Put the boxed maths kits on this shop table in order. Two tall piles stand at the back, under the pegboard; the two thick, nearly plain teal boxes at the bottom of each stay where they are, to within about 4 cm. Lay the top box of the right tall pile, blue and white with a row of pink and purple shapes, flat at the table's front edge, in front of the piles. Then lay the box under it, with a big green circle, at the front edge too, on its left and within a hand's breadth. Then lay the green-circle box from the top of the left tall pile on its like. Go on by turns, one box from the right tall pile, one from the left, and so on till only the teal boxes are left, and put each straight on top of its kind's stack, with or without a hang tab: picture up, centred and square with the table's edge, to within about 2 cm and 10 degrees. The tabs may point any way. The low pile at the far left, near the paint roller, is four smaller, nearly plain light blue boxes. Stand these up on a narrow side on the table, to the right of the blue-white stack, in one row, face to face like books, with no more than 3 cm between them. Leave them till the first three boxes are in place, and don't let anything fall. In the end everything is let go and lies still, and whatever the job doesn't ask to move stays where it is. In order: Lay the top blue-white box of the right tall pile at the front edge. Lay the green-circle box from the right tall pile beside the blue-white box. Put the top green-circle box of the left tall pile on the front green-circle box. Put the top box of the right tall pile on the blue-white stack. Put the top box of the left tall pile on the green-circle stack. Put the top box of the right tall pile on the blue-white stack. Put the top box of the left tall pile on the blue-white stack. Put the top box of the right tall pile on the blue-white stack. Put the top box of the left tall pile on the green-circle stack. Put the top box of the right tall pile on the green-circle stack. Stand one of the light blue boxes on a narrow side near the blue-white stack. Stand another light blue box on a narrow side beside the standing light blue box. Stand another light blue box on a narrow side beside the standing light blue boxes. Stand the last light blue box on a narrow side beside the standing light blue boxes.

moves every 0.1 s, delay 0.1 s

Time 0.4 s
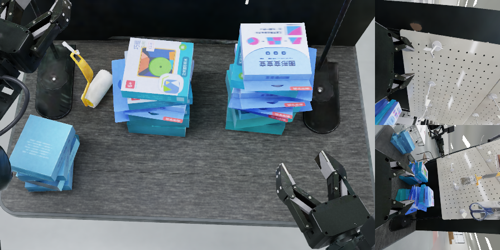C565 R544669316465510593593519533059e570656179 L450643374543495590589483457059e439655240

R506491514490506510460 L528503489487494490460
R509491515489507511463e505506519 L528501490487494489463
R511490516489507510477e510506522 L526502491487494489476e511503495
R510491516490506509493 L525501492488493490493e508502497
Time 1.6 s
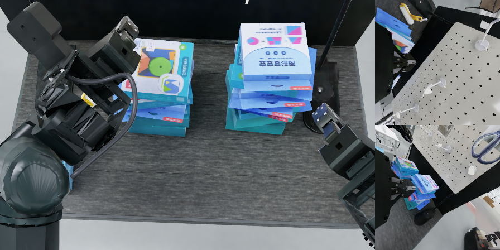C565 R554663333479546586574565483000e567662210 L481649363522538590572432511000e450657238

R511494517489507510500 L527505492487494491500
R509494516489507511500e506496530 L528504492487495490500
R510494516489507510500e509495528 L528503493487495489500e502495512
R509495516488506510500 L527504492487494490500e500494513
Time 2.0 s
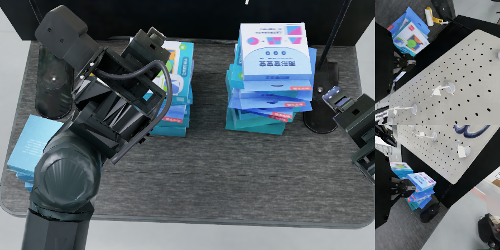C565 R558661339480558579561571464000e568661222 L491652360520552583559426532000e452656241

R508494516489506510500 L527504492487494491500
R509493517489507511500e509492525 L528504492487494490500
R508493516489507511500e515491524 L528503493488494489500e502491517
R507496514489506508500 L526502493489495491500e500490517
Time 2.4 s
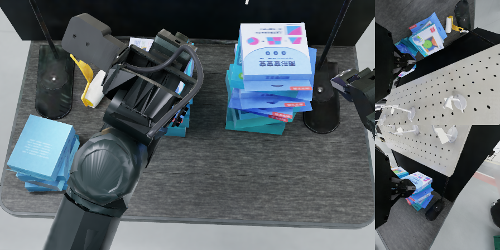C565 R562659345477567570545571446000e570658233 L501654356522565573542426553000e454653246

R504496512491505508500 L521502494490496494500
R504495510494504507500e513492513 L517501496492497495500
R504497506497502504500e521495504 L511500498496498497500
R503500504496501501500 L508500498497498497500
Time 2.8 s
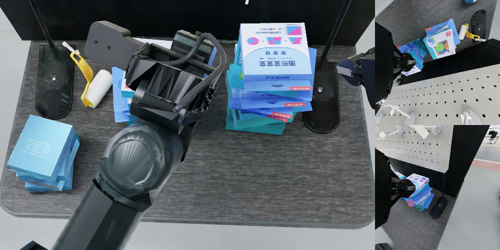C565 R564657349474572564533569435000e574655240 L509656354524572565532431565000e455650251

R500500505496502503500 L509501497496498496500e494494510
R501497506497502504500e515495505 L509500498496499497500e493493512
R502498504497502503500e520494503 L506500499497499499500
R503499504497502501500 L506500499497498498500
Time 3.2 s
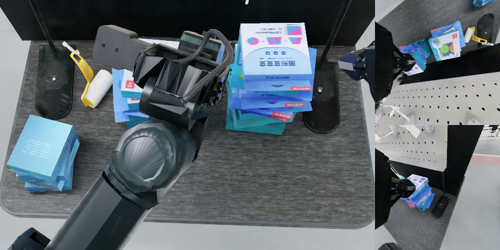C565 R565657351472575561528567431000e578653242 L512656353526574561527433570000e454648254

R500499504496501503500 L508501498496498497500
R501499504497501503500e515493504 L507500498497498497500e493492511
R501499503e515495501 L504499499e489493510
L500498501
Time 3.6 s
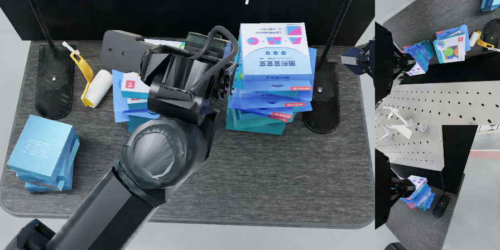C565 R566656353471576558524565428000e583651244 L515657352528576558522436574000e455647256

hold
hold
hold
R489503491 L491503491
R478507481 L483507482
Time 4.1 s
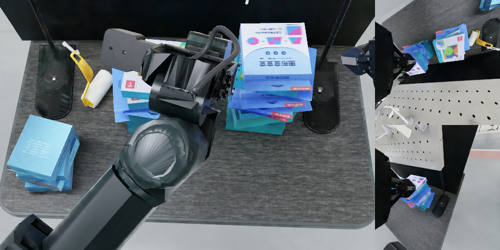C565 R565656352471576558525565428000e584651243 L514656352527576559522435573000e453646257

R480507484 L486509485e476503495
R492511504e516496499 L500512505e487492510
R498516521e523488510 L510515523
R499518521 L510516524500501501500
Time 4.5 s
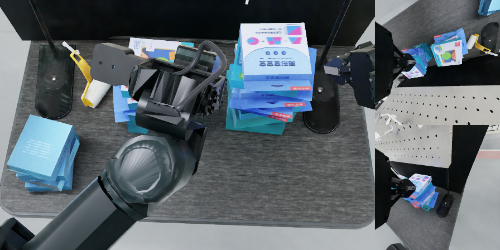C565 R559660351470575559524565428000e584652241 L512661350528576559522435573000e447646257

R498515522 L513514524
R502514526499501500500 L515514527e511481521
R502513523e508487516 L514511524e508480522
R502514521e510486515 L509511523
